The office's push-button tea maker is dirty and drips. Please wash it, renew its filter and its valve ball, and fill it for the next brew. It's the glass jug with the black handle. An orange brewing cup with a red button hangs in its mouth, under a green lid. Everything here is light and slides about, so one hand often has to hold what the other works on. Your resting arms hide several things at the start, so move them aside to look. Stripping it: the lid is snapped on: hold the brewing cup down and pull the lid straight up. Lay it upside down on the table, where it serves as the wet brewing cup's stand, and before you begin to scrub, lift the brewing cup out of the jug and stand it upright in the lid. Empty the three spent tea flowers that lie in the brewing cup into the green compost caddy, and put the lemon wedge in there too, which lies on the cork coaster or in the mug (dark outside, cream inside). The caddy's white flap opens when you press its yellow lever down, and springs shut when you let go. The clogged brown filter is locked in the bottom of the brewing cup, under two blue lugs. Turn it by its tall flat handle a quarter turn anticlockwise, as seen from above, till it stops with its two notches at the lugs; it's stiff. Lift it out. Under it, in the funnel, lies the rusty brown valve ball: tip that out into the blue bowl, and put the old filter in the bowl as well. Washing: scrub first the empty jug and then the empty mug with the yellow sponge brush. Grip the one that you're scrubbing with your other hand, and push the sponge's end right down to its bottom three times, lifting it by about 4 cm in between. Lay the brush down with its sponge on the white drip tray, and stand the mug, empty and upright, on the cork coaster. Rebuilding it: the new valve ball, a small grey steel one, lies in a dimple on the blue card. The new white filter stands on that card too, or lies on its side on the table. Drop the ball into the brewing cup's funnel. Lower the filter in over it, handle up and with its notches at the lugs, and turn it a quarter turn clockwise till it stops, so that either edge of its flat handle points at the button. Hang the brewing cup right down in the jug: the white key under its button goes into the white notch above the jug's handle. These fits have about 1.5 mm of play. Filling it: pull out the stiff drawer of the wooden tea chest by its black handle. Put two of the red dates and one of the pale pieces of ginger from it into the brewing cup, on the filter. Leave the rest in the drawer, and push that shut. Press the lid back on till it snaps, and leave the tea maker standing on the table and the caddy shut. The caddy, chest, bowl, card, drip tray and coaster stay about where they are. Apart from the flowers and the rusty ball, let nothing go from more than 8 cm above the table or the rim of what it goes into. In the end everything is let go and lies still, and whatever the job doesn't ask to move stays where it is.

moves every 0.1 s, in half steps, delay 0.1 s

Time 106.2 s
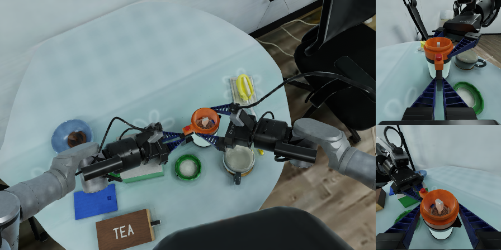C568 R508685329410525535536501593086e609628261 L496695319584533542545500411016e414621249

R500500500
hold
hold
hold
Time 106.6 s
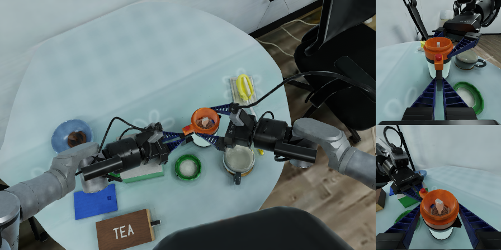C568 R508685329410526535536501593086e609628261 L496695319584533542545500411016e414621249

hold
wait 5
R500502500502500500518 L500500498500500500525
R500502500502500500518 L500500498500500500525
R502500500500500500513 L502498499500500500517
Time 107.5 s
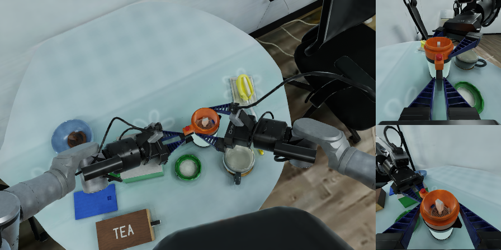C568 R508685328410526535536501593096e609628261 L496696319584534542545500411030e414621249

hold
hold
hold
hold
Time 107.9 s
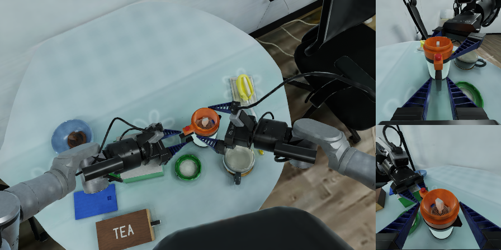C568 R508686328410526535536501593103e610628261 L496696319584534542545500411039e413621249

R515492496 L485492494
R531490489 L472486487
R555482476 L451480474
R568470465 L440474461
R533436450500492492500 L426478439491506504540
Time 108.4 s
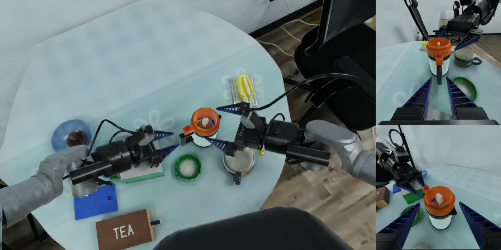C568 R517682325410526535536501593103e615622258 L488692316584534542545500411039e407617245

R488406439499486485500 L427478419486514505540
R456392428500480482460 L427476412486516507540
R447402419501478478460 L426478408484516508530e456444452
R436450406502476474460 L426478406482516508518e459452447
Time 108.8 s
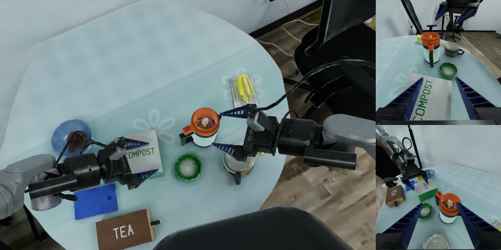C568 R515664313411537526527498596080e621601259 L471688299585542531537493407091e398604238

R429498394501472471460 L425476412484514506506
R431544393499472469473 L426478408484516508500
R431574393502470467489e383436610 L423480409484516508500
R435598388501470463500e366466614 L424494407490514508500e477482443
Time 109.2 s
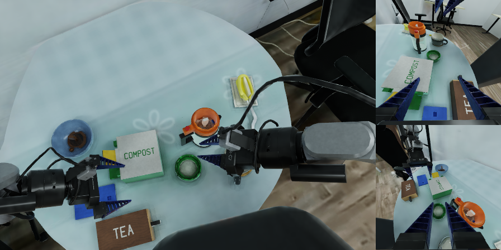C568 R502665296415551512512496599032e611586271 L455684279585550515527483405103e391595228

R444606392501470461500e361498598 L423508409494510509500e477494433
R449608397501472463500e359526581 L429530411501504506500
R444602398499474469500e353540565 L434546414509502506500
R445590411500476473500 L438568415515496508500
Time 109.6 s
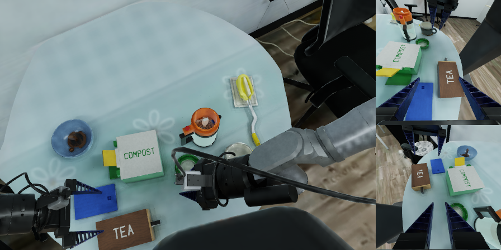C568 R490685275428570497491496600031e585586289 L440687260583555509521484404103e387593216

R447586421500478473500 L443578422521494507500
R457566440501482480500 L455568438515494506500e494538455
R467548457501486486500 L466552455511494505500e497536462
R481526483502494492500e467524498 L484526480508496502500
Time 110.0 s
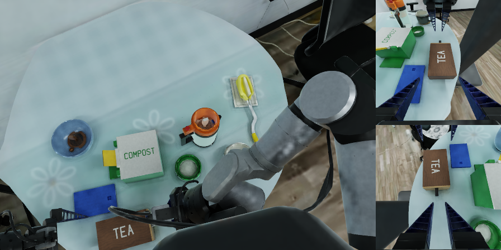C568 R480700259442581486476500597031e558593294 L429701246580557519524498403103e385598208

R494506499e500516500 L496508491
hold
hold
hold
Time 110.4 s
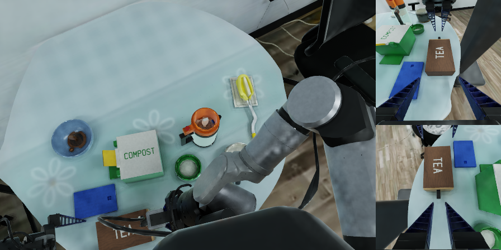C568 R479702258445582486475499597031e554596294 L428703244580557521525500403103e385600206

hold
R492516498 L518512502
R484530496500502500500 L534522504
R476542496e499562494 L554530507
R470546495e500570490 L559538512
R475536494 L549530510
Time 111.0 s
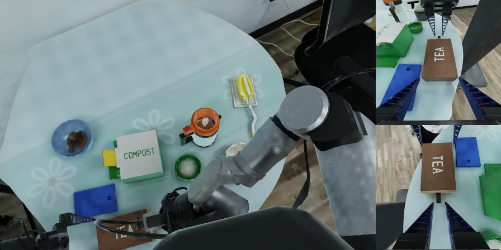C568 R475709257445582487475499597031e553603293 L435708246579557521526500403103e386603207

R482526498 L534520506
R492514500500500500469 L516510504498500500476
R496504499500500502469e509514498 L508502500498500500476
R500502500500500500484e511512498 L500500500500500500487
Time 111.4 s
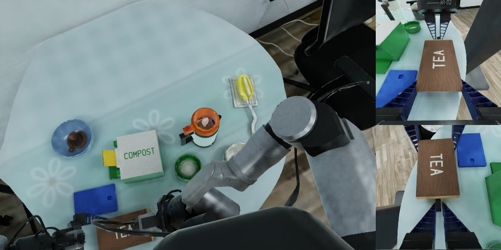C568 R472713256444582487476499597015e552609292 L441712247579557521526500403092e387607209

R500500502500502500489 L500500498500500500488
R500500502500502500489 L500500498500500500488
R500502502500500500489
R515502506
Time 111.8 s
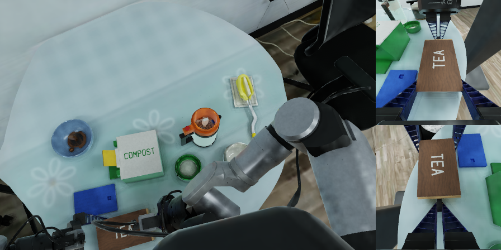C568 R472713256444582487476499597012e554611292 L441712247579557521526500403092e387607209

R529500509
R552502515
R566502516e585512498
R574502518e595514492
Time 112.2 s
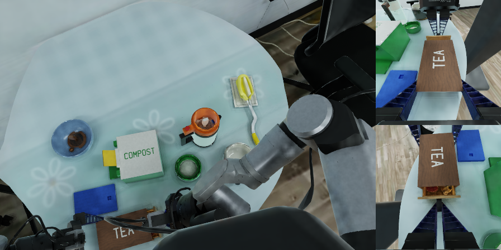C568 R480713258444582486475499597012e561610292 L441712247579557521526500403092e387607209

R572502517
R572502517
R572502517
R558502514e569500480
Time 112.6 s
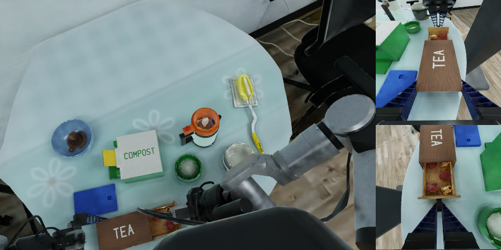C568 R494713262444582487475499597012e577610290 L441712247579557521526500403092e387607209

R543502510e559508479
R525502506
R516502504
R508502502500502500514
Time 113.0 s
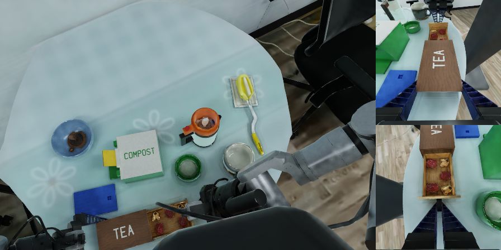C568 R502713263444582487475499597012e587609287 L441712247579557521526500403092e387607209

R504502501500500500511e510506494
R502502500500500500508
hold
hold
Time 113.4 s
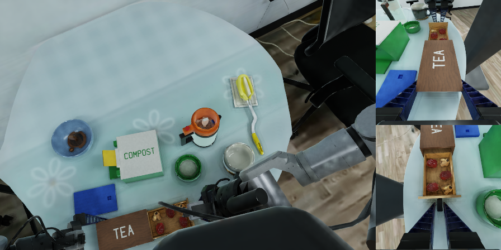C568 R503713263444582487476499597022e589610286 L441712247579557521526500403092e387607209

hold
R501484502
R501468502
R492450498497514495511
R484442496494526490511e512502495
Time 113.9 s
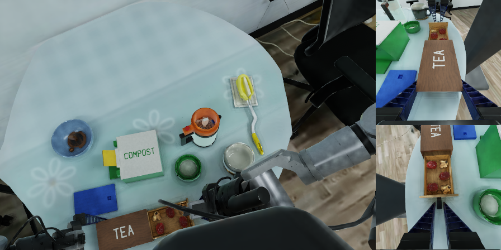C568 R503709264445582488479500598025e589608287 L441712247579557521526500403092e387607209

R473458491491540486506e493534494
R471482491486552482500
R466490486486554482500
R469494491486554480500
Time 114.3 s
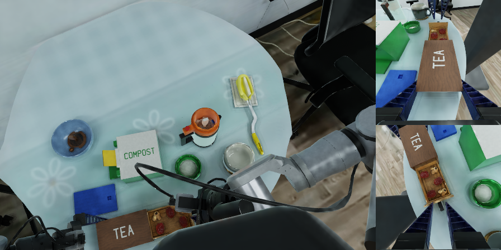C568 R499703263454589499513508599033e585613286 L441712247579557521526500403092e387607209

R468492488486552480500
R470494495489554479500
R470492495489554479500e424544492
R470494497488554481500e425542486
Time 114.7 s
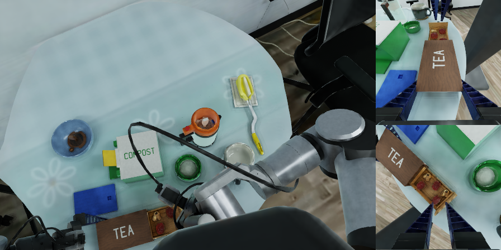C568 R494702261470595506554512583033e569622287 L441712247579557521526500403092e387607209

R469496492486556480500
R470496495487556478500
R470494497489556479500
R472494497489556479500
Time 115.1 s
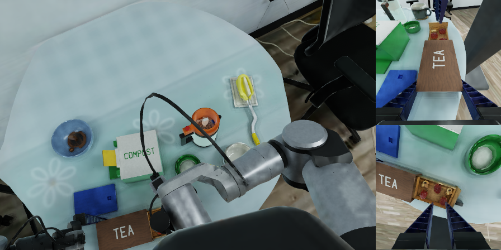C568 R489701260488599505585507552033e554628284 L441712247579557521526500403092e387607209

R478494497492544484500
R482496500493532488500
R490498500495516495500e480480505
R495498503e491478510
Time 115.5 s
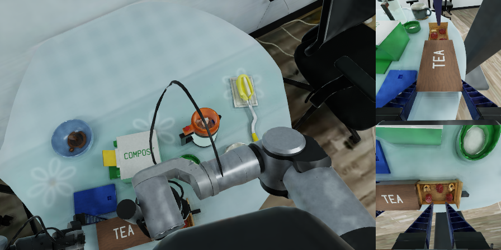C568 R485700258500600500597500525033e545629282 L441712247579557521526500403092e387607209

R499500504
hold
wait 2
R500504500502490499500
R500508502504482499500
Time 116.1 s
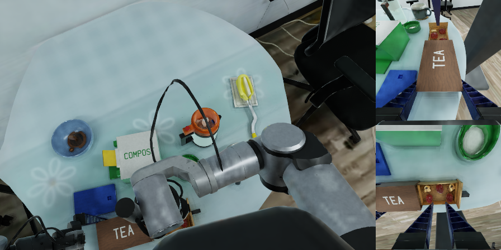C568 R485700259501600500597499525033e544626283 L441712247579557521526500403092e387607209

R499514506509474498500
R500518508511466498500e480474507
R500520508509464498500e480472507
R503518513511464497500
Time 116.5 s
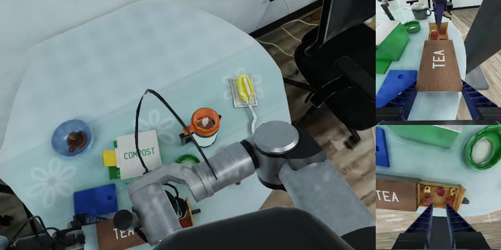C568 R485704260501600506589496545033e541624283 L441712247579557521526500403092e387607209

R502520511511464497500
R501520506509462496500
R501516506507472498500
R501512504506480499500
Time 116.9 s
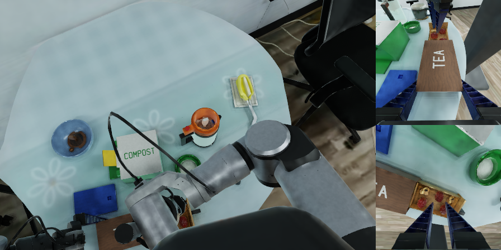C568 R485707262501599513575491566033e538622283 L441712247579557521526500403092e387607209

R501506502504488499500
hold
hold
hold
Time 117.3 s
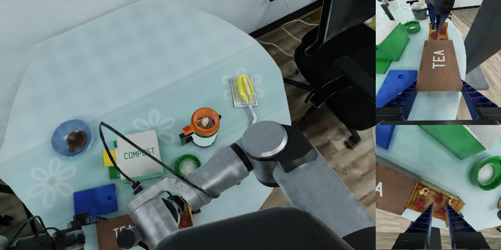C568 R485709263500599516570489571033e537622283 L441712247579557521526500403092e387607209

hold
R498504500
R498508501
R500510502
R500512502
R500514500
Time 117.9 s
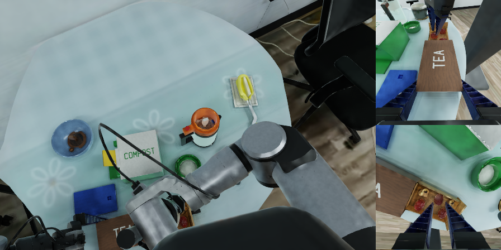C568 R485710263500599516569488571033e537622283 L441712247579557521526500403092e387607209

R500514502
R500514500
R500514500
R500514500
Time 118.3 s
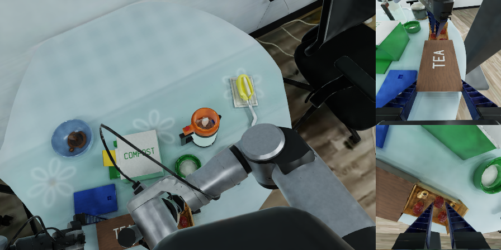C568 R485712263500599516569488571033e537623282 L441712247579557521526500403092e387607209

R500512502
R500508500
hold
R500500500
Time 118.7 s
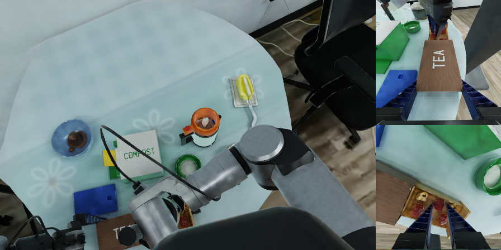C568 R485714264500599516569488571033e537624282 L441712247579557521526500403092e387607209

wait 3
R500500500500500500477
R500500500500500500477
R500500500500500500485
R500500500500500500485
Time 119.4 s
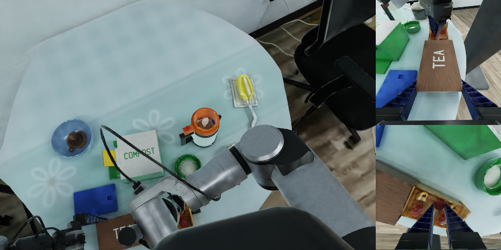C568 R485714264500599516569488571025e537623282 L441712247579557521526500403092e387607209

R500500500500500500485
R501482496
R499464494
R505436512500510500490
R514416526500520500490
R528414564501540502490
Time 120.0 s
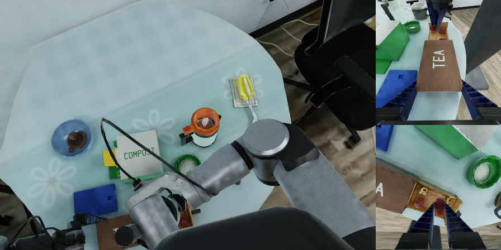C568 R486704264502599515573488567025e538620284 L441712247579557521526500403092e387607209

R540420592501556502490
R548426608502562500490
R546428606500560502490
R547432610500564500490e556442522
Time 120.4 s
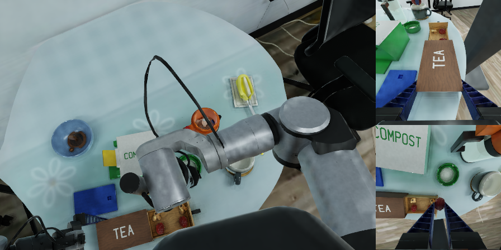C568 R495688282508599513593488534025e550611291 L441712247579557521526500403092e387607209

R549436613502566500490e548438516
R548442617504566501490
R550448615502568500490
R554450616500570500490
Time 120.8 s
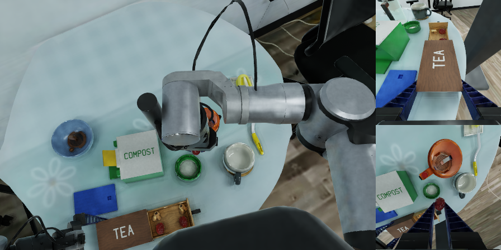C568 R506676305513599509598488487025e559601294 L441712247579557521526500403092e387607209

R554450618500570502490
R535484576502546500490
R515516530500520500490e498488500
R503520505e498492500
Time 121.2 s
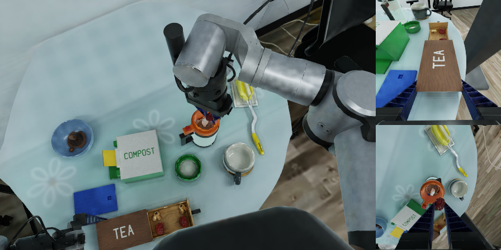C568 R514670323515599503586488451025e561597294 L441712247579557521526500403092e387607209

R506504508
hold
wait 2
R501504504
R501510504
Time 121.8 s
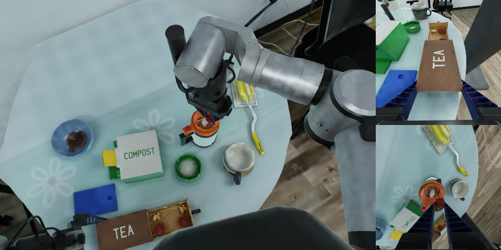C568 R515672324515599503586488450025e561596294 L441712247579557521526500403092e387607209

R503522503
R504532501
R502528499
R500520498e500496500
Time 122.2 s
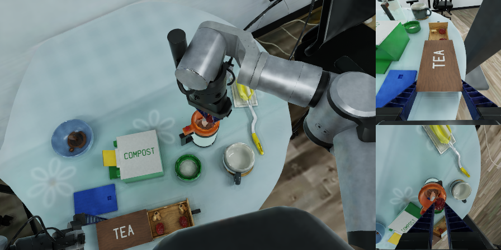C568 R515676325515599503586488450025e561597294 L441712247579557521526500403092e387607209

R500510498500500500514e500492500
R503500503502500499508
R500498502502500500505
R500500500
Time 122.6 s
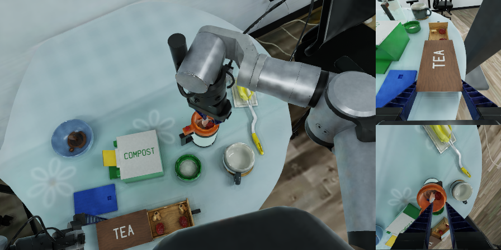C568 R515678325515599503586488450034e561597294 L441712247579557521526500403092e387607209

hold
hold
R500482500
R500464500
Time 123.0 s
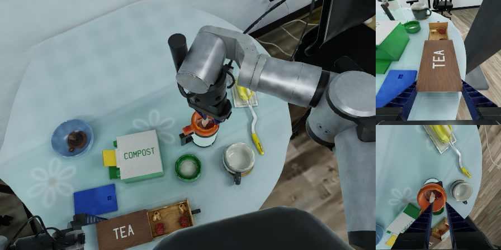C568 R515677325515599503586489450034e562597294 L441712247579557521526500403092e387607209

R474480461495496511500
R451508420490490522500
R443540396488486526500
R440554391487486528500
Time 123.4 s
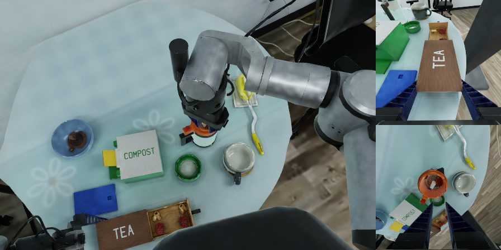C568 R509676315505600500588496453034e566597294 L441712247579557521526500403092e387607209

R439558386487484530500
R438556388487486530500
R439558386487486530500
R439558385487486530500e512584474
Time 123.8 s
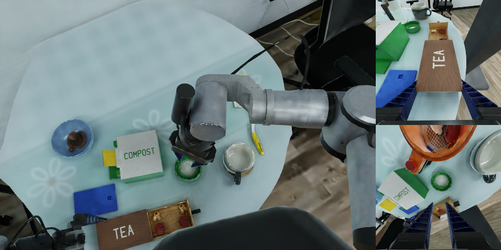C568 R495688293483598491592512462034e571608292 L441712247579557521526500403092e387607209

R440558383485486527500e508590469
R436556384485486529500
R452544410488490524500
R469534431490494516500
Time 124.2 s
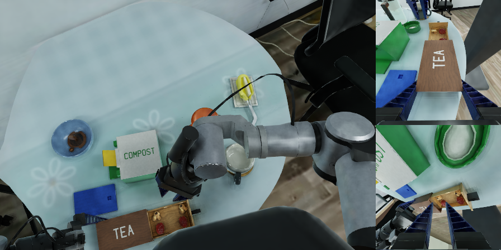C568 R482699270465591480591529469034e572623286 L441712247579557521526500403092e387607209

R484516465496496507500
R496506485
hold
hold
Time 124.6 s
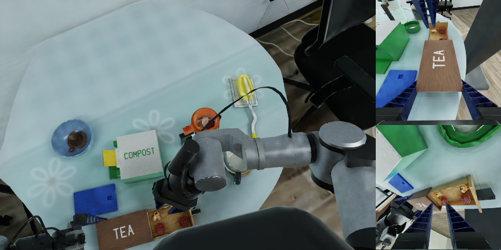C568 R479702264460589477590532471034e571628284 L441712247579557521526500403092e387607209

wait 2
R497502495514502493500
R495502488528502488500
R485500470544500482500
R483508469558502475500
R480518471534496486500
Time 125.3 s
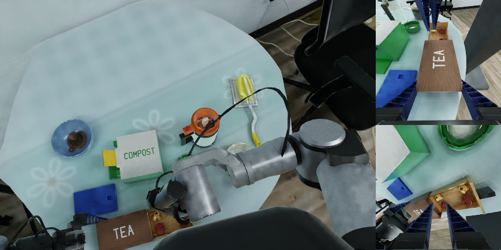C568 R477704262472596503592528474034e562628285 L441712247579557521526500403092e387607209

R488532489509496496500e474526481
R499524506e501520488
R501508496
hold
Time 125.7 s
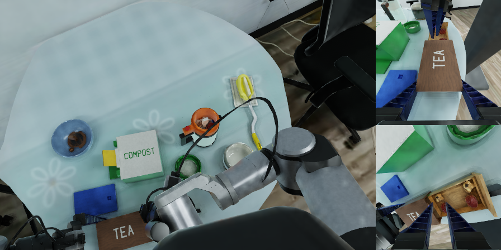C568 R475708260475596512594527479034e553631282 L441712247579557521526500403092e387607209

hold
R500504500
R498506500
R496510499
R496512499
